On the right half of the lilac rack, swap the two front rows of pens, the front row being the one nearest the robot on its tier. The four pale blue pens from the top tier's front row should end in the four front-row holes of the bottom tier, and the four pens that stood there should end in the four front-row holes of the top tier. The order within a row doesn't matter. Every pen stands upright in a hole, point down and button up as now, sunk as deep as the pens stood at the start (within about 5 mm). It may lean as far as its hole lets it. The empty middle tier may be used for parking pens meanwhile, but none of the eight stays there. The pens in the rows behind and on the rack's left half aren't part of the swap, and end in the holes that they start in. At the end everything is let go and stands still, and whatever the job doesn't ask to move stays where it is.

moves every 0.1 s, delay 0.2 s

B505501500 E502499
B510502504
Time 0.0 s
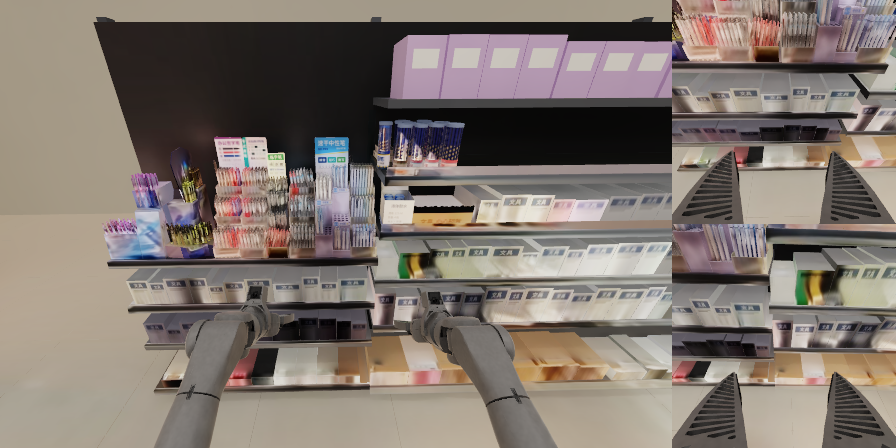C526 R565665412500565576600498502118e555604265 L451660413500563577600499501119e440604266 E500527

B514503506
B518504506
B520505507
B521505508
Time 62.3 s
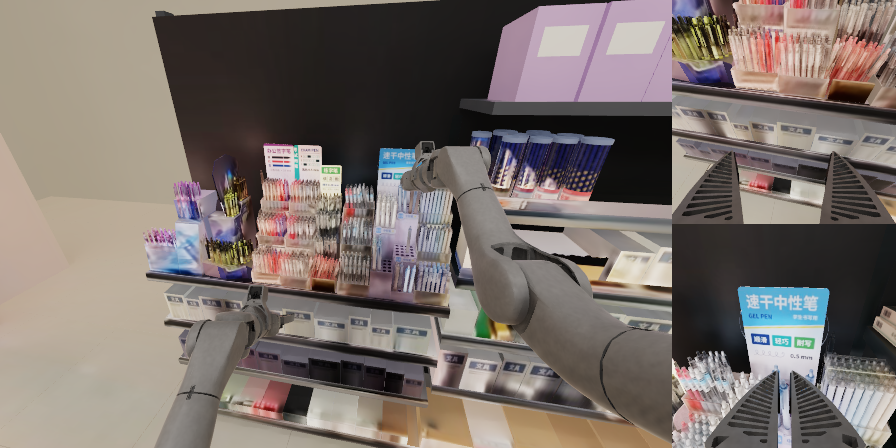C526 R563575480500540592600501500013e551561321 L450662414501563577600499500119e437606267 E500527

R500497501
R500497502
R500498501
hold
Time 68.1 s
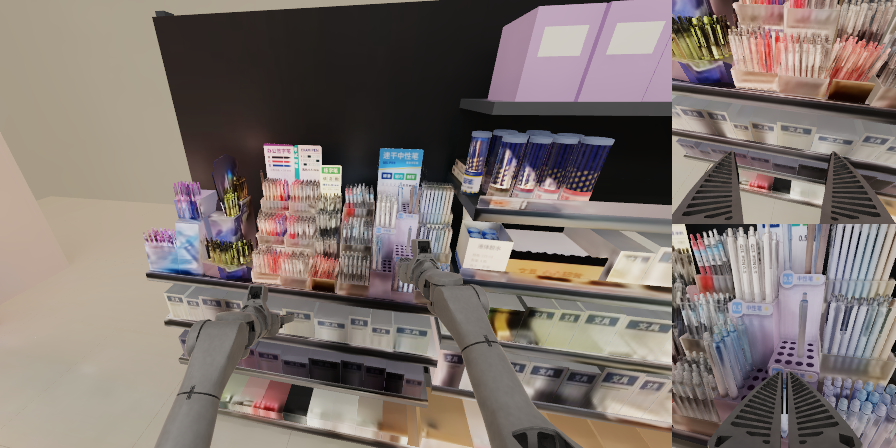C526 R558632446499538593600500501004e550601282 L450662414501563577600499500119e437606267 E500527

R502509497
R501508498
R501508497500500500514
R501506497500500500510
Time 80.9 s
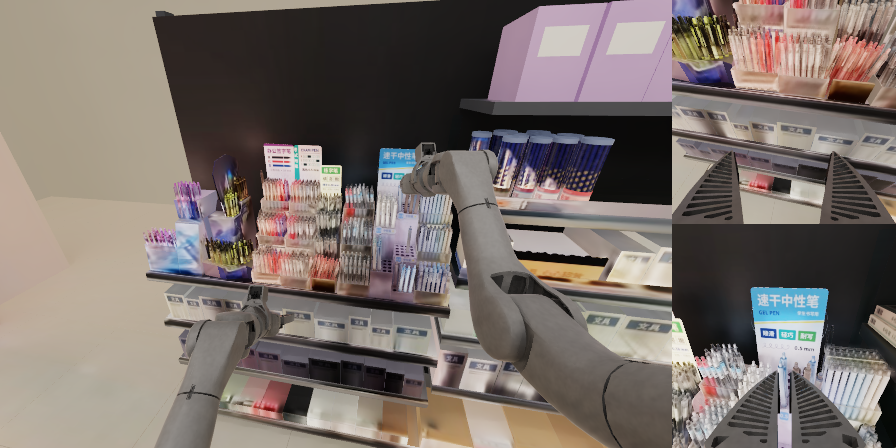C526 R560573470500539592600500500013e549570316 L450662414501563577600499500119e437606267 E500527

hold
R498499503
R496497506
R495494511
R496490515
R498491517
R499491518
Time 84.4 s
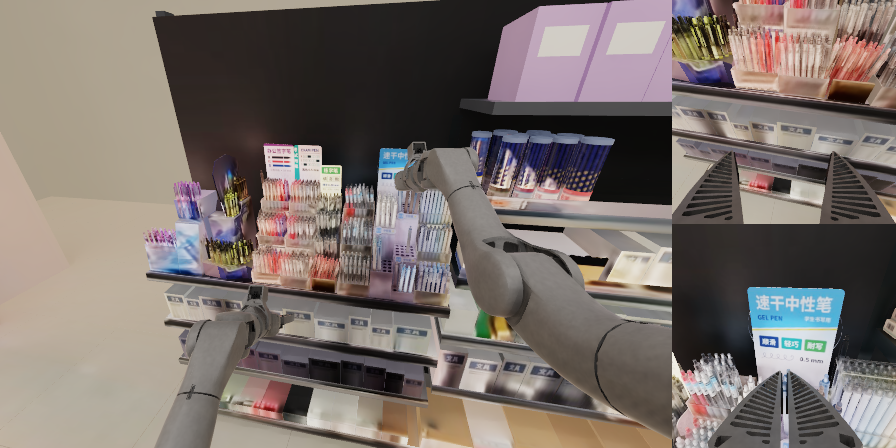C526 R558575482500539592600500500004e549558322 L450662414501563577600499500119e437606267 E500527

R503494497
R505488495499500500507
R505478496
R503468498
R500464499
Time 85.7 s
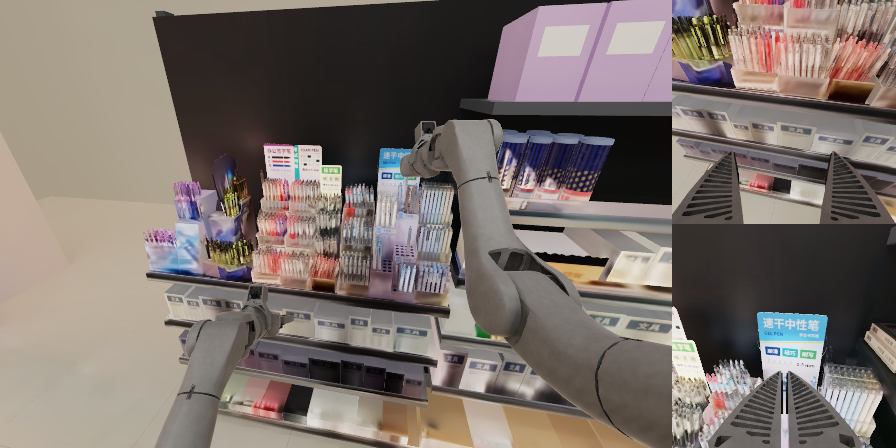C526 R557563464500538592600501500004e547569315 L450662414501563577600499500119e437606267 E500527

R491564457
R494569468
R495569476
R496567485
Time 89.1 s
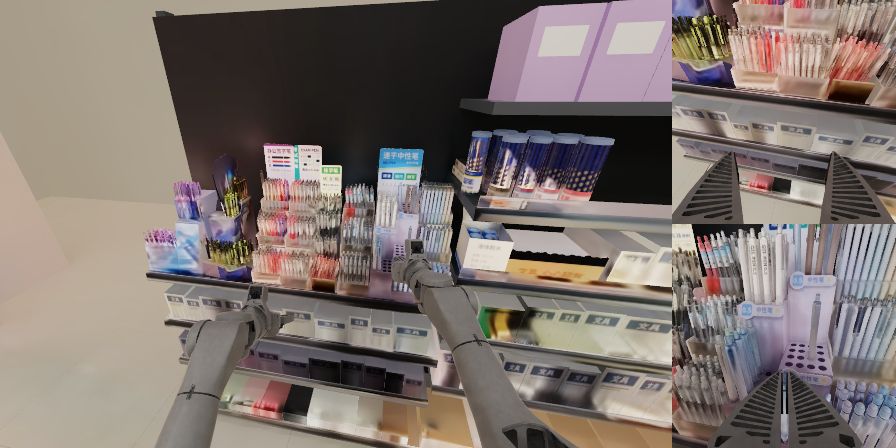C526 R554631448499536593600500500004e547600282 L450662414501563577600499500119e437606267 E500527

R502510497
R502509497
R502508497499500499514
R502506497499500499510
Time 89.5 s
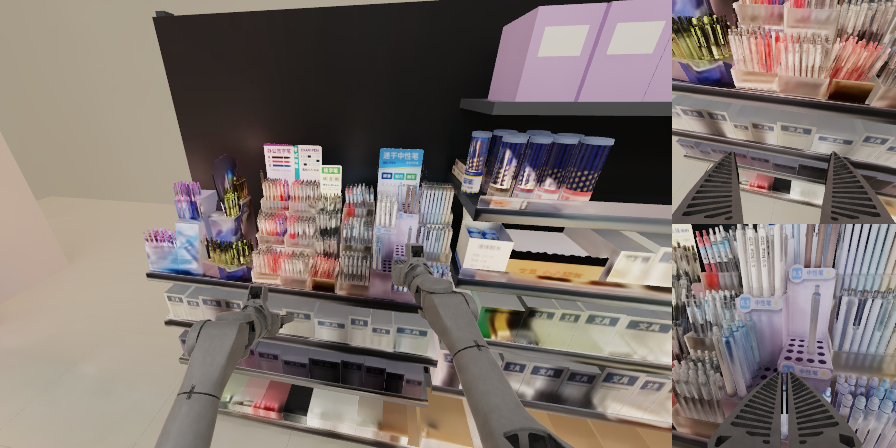C526 R554634448499536593600501501004e548600282 L450662414501563577600499500119e437606267 E500527

R501505497500500499505
R501505497
R501506497
R500504498
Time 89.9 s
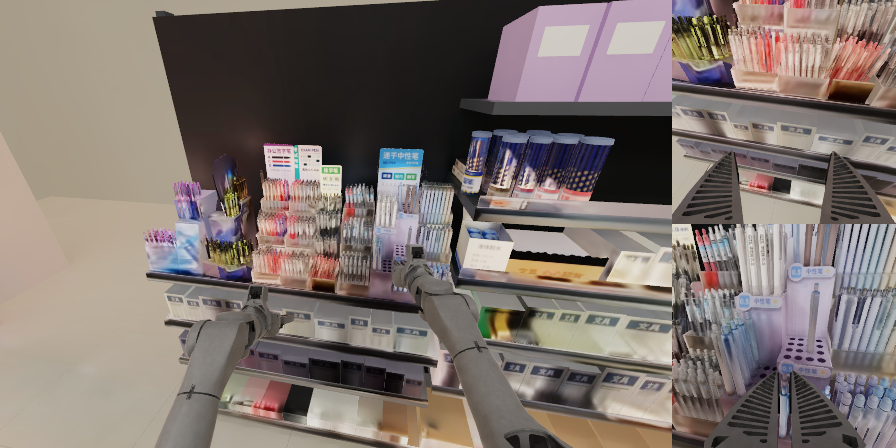C526 R555635448499536593600500500014e548600281 L450662414501563577600499500119e437606267 E500527

R500502499
hold
hold
R499492499
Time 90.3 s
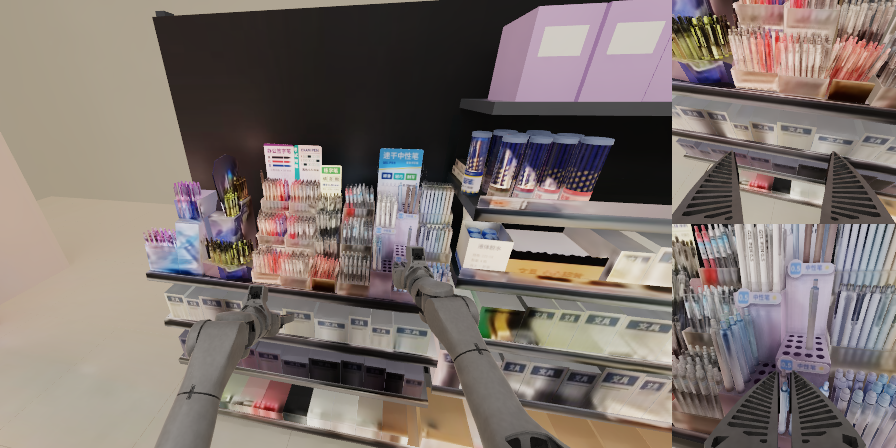C526 R555636447500536593600500500014e548601281 L450662414501563577600499500119e437606267 E500527

R500484498499500500500
R506472499
R512464501
R521458506499500501500
R526458508
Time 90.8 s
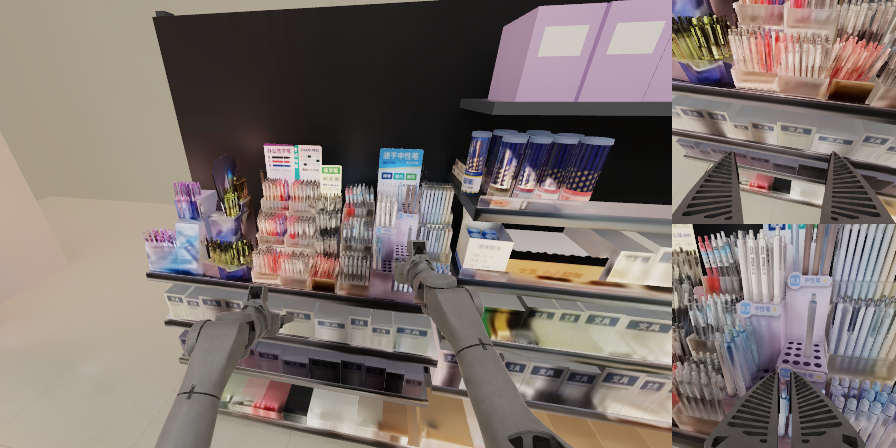C526 R556629446500537593600499501014e548601282 L450662414501563577600499500119e437606267 E500527

R522459510
R516462510500500500500
R510467508
R507471507499500501500
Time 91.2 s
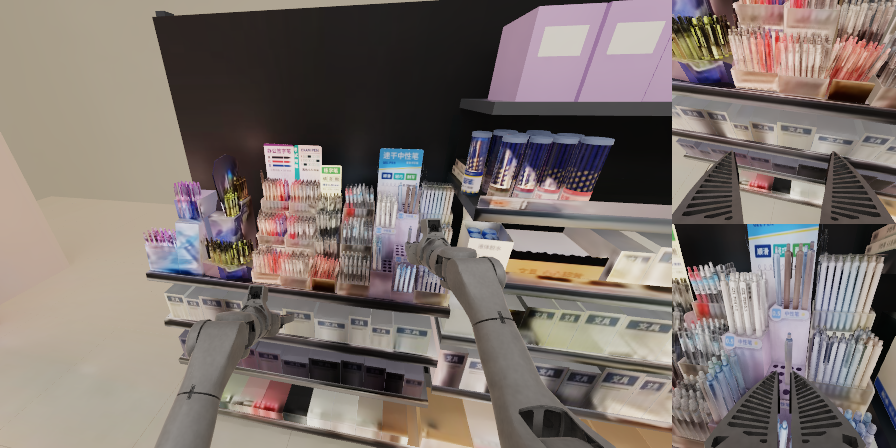C526 R564615449500538592600500501014e552598287 L450662414501563577600499500119e437606267 E500527

R503478506
R501482505
R500489503
R500494502
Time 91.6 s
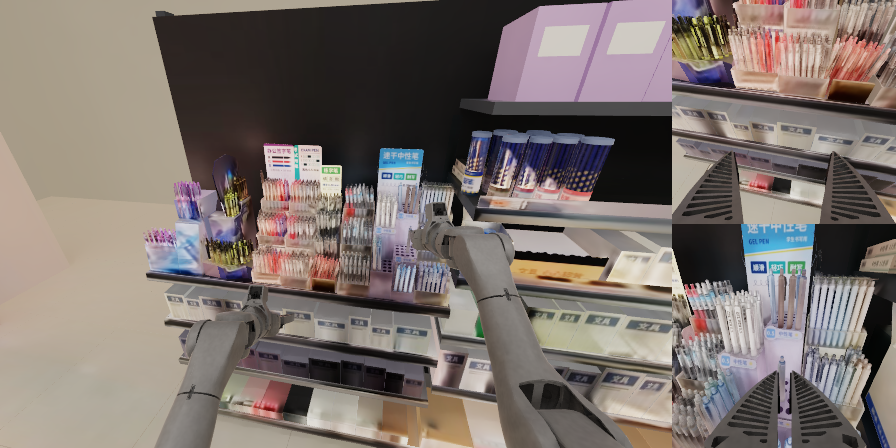C526 R566606451500540592600499501014e554595293 L450662414501563577600499500119e437606267 E500527

R500496501
R500497500
R500497500
R500497501
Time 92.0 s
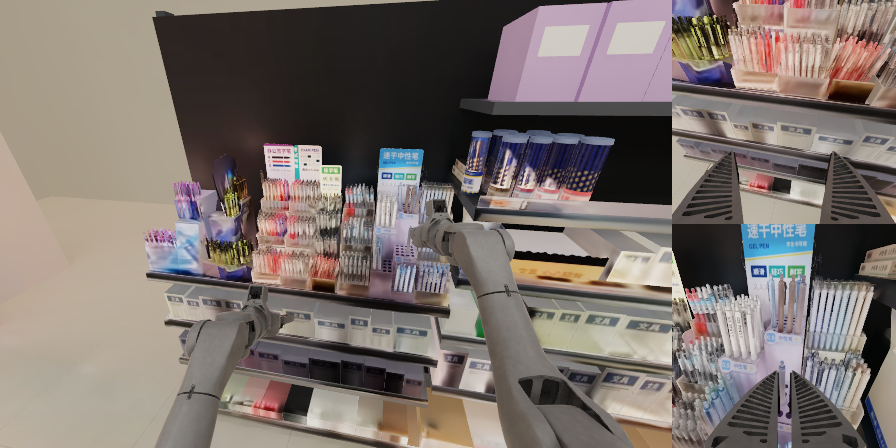C526 R566605451500539592600499501014e554594294 L450662414501563577600499500119e437606267 E500527

R501497501
hold
hold
hold
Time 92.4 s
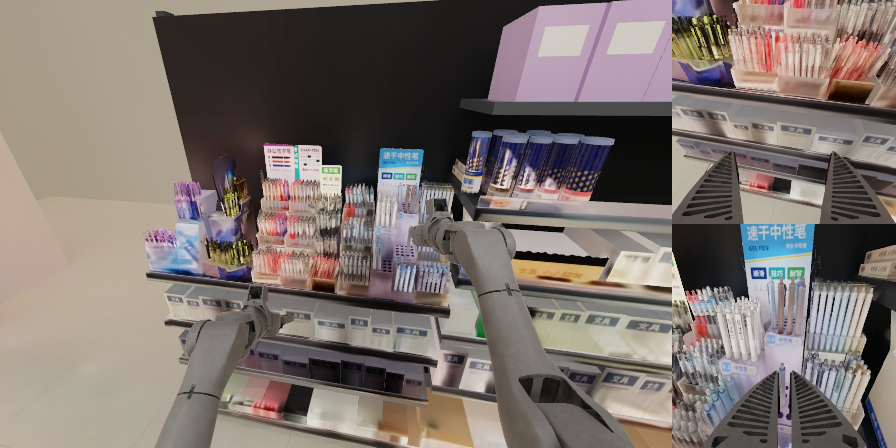C526 R567604451499539592600500501014e554594294 L450662414501563577600499500119e437606267 E500527

hold
R498499503
R497498505
R497499508
R497499511
R497497514
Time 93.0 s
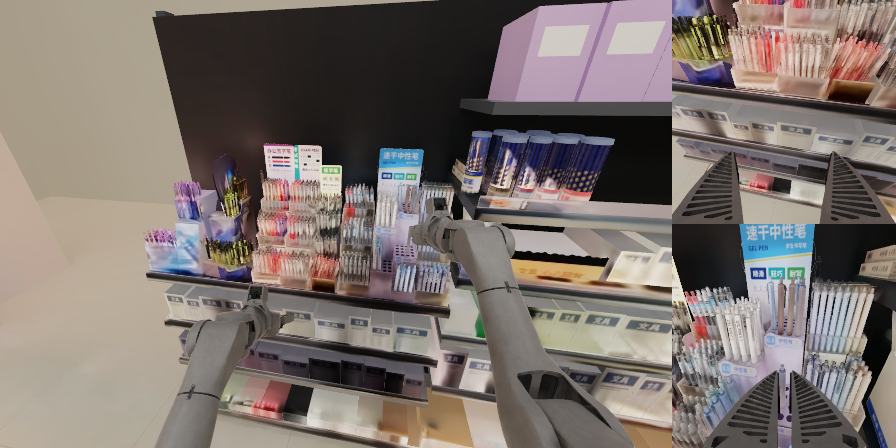C526 R566604452499540592600500501014e554593295 L450662414501563577600499500119e437606267 E500527

R497497515
R497497516
R497497516
R497497513
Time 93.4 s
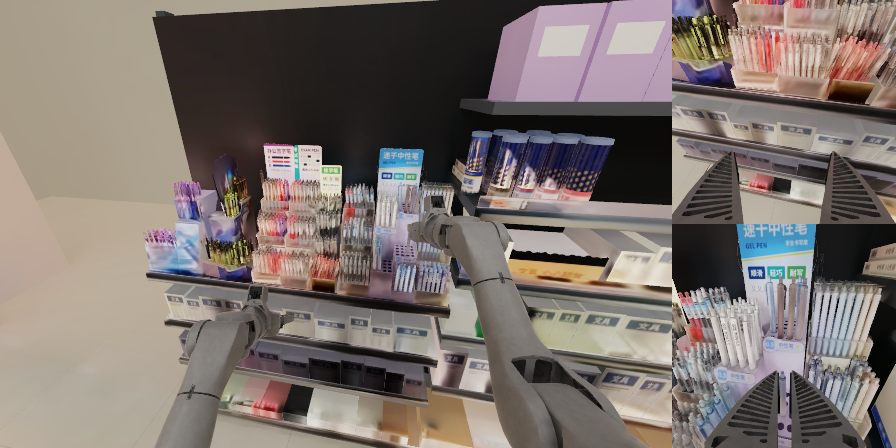C526 R566605458499540592600501500014e553590299 L450662414501563577600499500119e437606267 E500527

R498498510
R498500507
R498501504
R498502502
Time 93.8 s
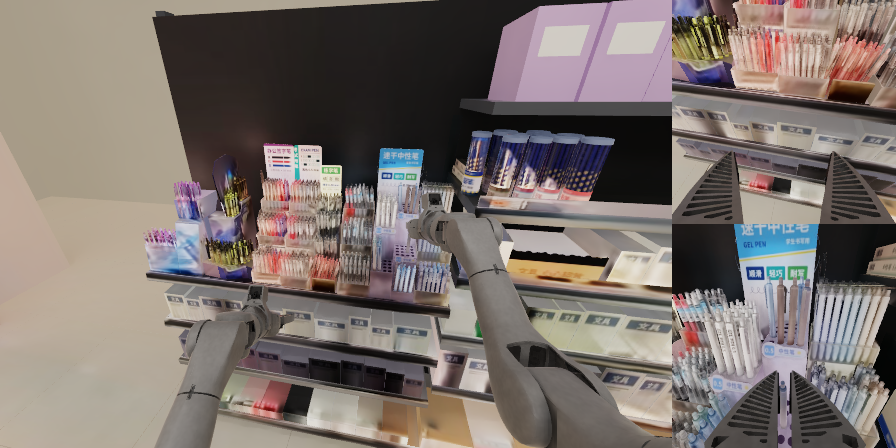C526 R566605461499540592600501500014e553588302 L450662414501563577600499500119e437606267 E500527

R498502501
R498503501
R498504501
R498503500
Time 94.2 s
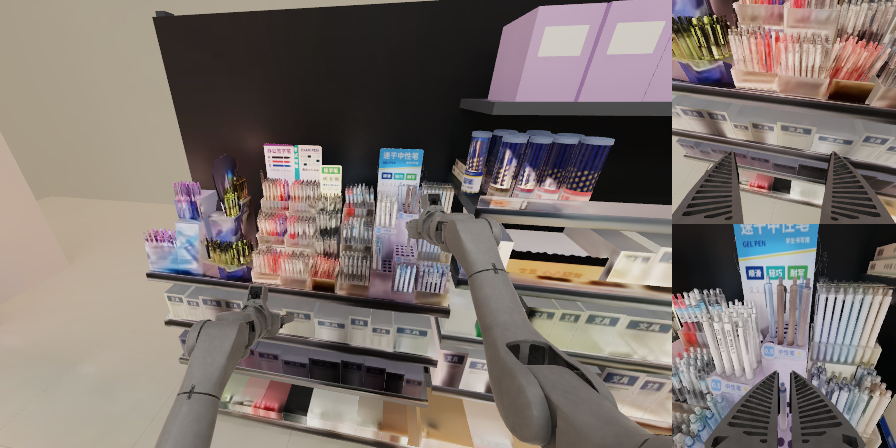C526 R566605462499539592600501500014e553588302 L450662414501563577600499500119e437606267 E500527

R498502500
R498502500
R498502500
R498502500
R499502499
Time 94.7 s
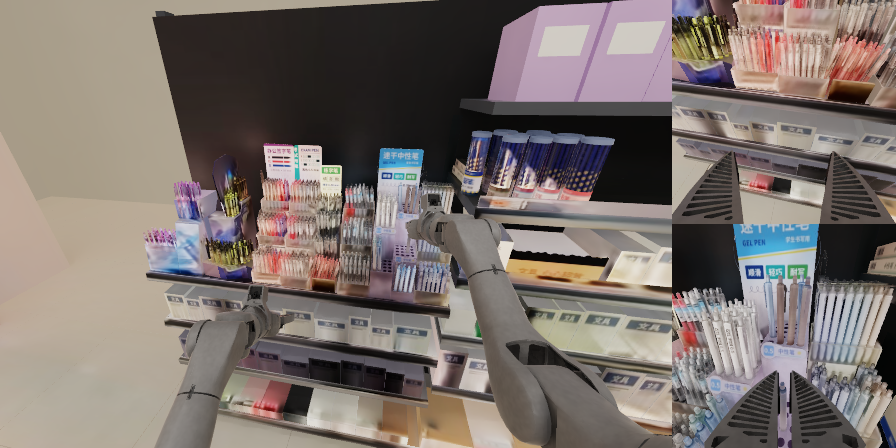C526 R566605462499539592600501501014e553588302 L450662414501563577600499500119e437606267 E500527

R499502499
hold
hold
hold
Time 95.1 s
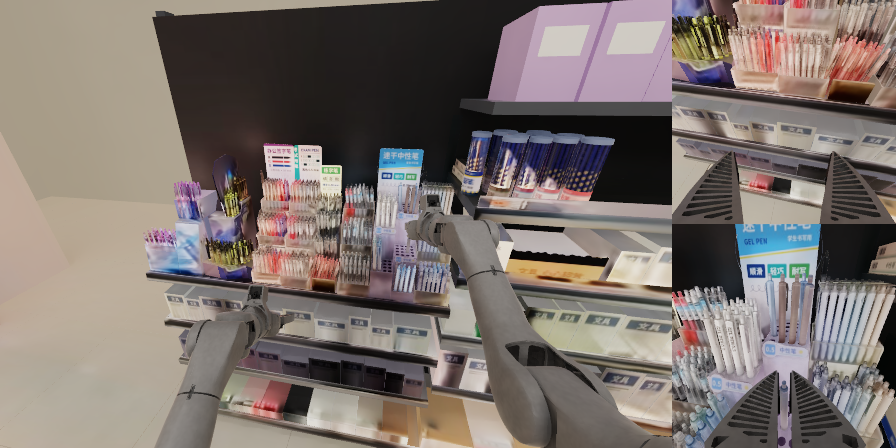C526 R566606462499539592600500501014e553588302 L450662414501563577600499500119e437606267 E500527

hold
R500500500501500500495
R500500500500500500495
R500501500500501500495
R500500500500501500495
R500499501500500500495
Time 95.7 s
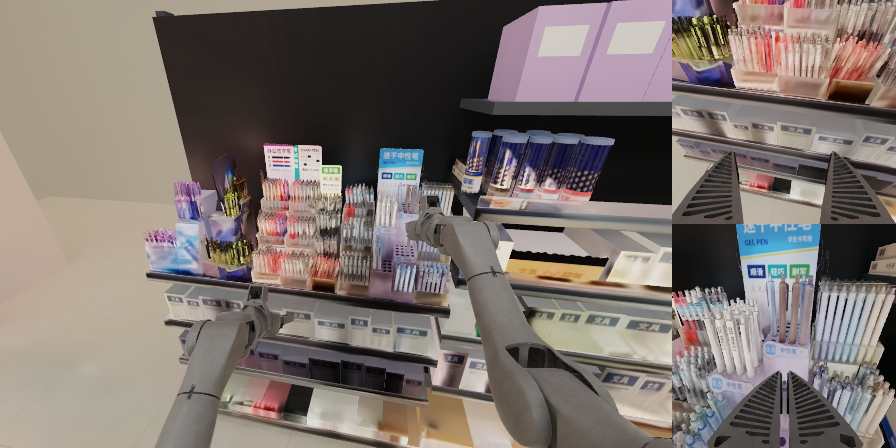C526 R566606462500539592600500500005e553588301 L450662414501563577600499500119e437606267 E500527

hold
R500492500
R499484500500500500507
R499467501
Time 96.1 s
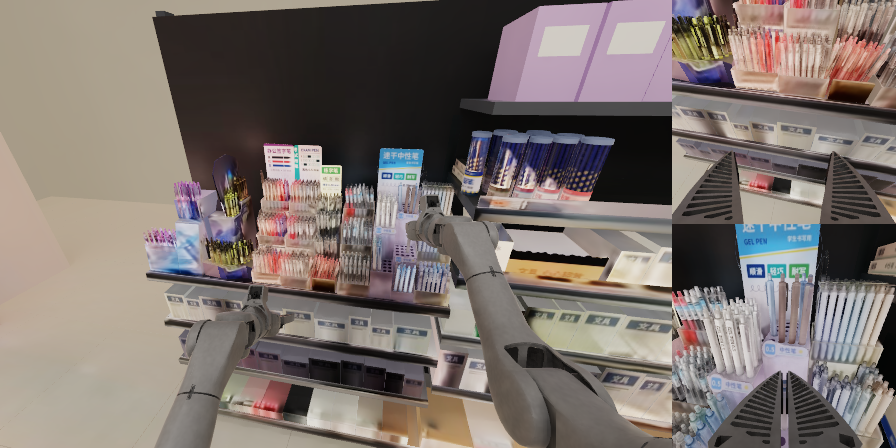C526 R566605462500539592600500500004e553587302 L450662414501563577600499500119e437606267 E500527

R500454501
R500442501
R500438501
R500441502
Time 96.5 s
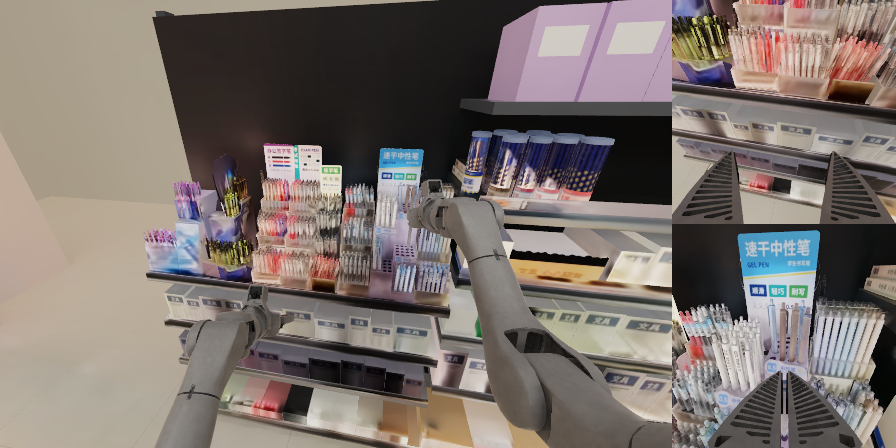C526 R565591462500540592600500500004e553583306 L450662414501563577600499500119e437606267 E500527

R500445502
R499452503
R498456505
R494468511
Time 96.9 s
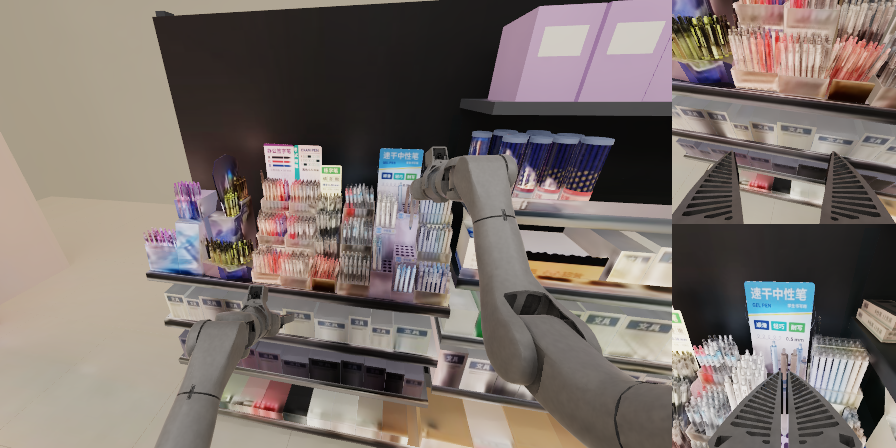C526 R565573462500539592600500500004e553575313 L450662414501563577600499500119e437606267 E500527

R491477516
R487487523
R485490528
R488495529
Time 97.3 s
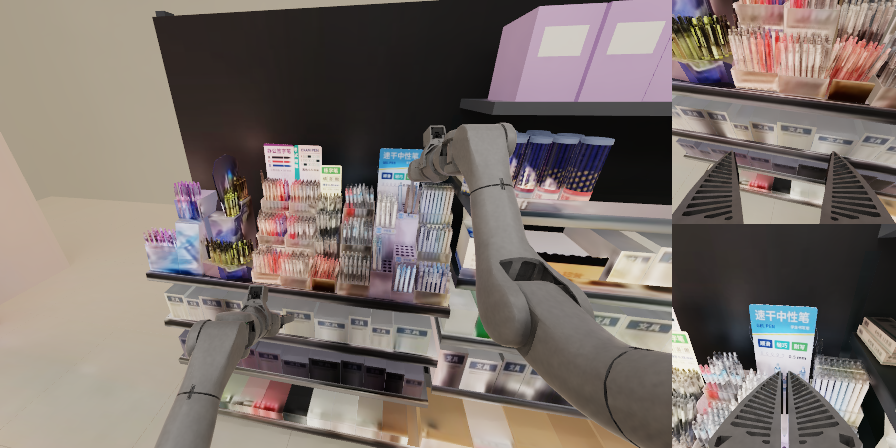C526 R563563467500540592600500500004e551566318 L450662414501563577600499500119e437606267 E500527

R495495528
R501501522
R503506516
R503508511
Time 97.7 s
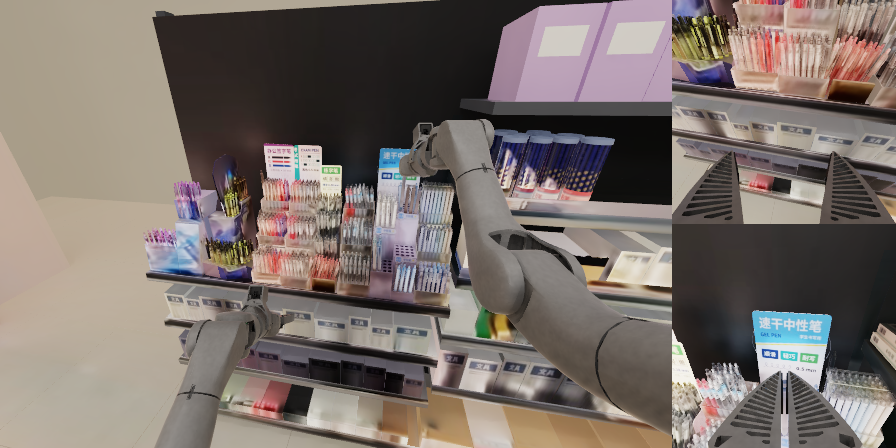C526 R559563478499540592600500500004e549557322 L450662414501563577600499500119e437606267 E500527

R502506507
R501501504
R501499502
R501497501
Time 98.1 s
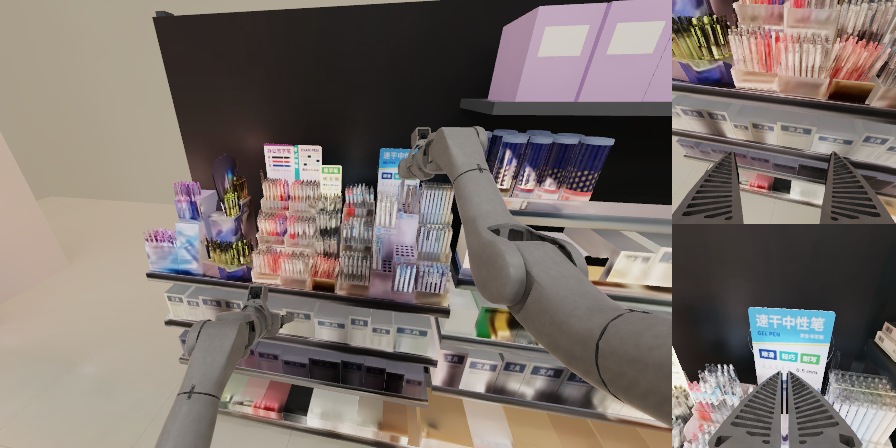C526 R560566481500540592600500500004e550555323 L450662414501563577600499500119e437606267 E500527

R501497501
R501497501
R501498501
hold
hold
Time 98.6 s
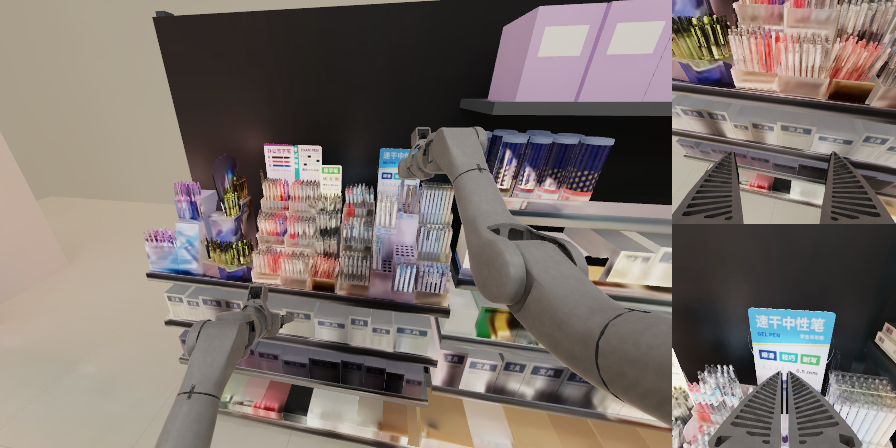C526 R560565481500539592600500500004e550554323 L450662414501563577600499500119e437606267 E500527

hold
R501504500
R501508499
R501508498
R501511499
R501512499
